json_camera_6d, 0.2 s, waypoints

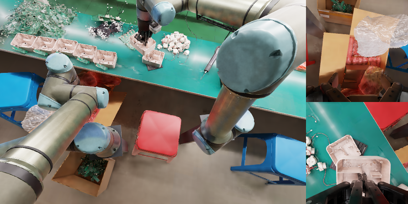R -45 -328 792, -7 36 93, -72 63 -29, 3. L -412 -44 777, -28 29 92, -93 -30 -18, 87. Camera 790, 7 -35 -94
{"right": {"position": [-0.045, -0.328, 0.792], "rotation": [0.693, 0.689, -0.214, -0.718, 0.631, -0.293], "gripper": 0.003}, "left": {"position": [-0.412, -0.044, 0.777], "rotation": [-0.225, 0.906, -0.359, -0.934, -0.305, -0.184], "gripper": 0.087}}

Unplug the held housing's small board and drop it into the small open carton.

{"right": {"position": [0.015, -0.308, 0.847], "rotation": [0.769, 0.616, -0.172, -0.634, 0.702, -0.324], "gripper": 0.000}, "left": {"position": [-0.412, -0.044, 0.777], "rotation": [-0.224, 0.906, -0.359, -0.934, -0.305, -0.185], "gripper": 0.088}}
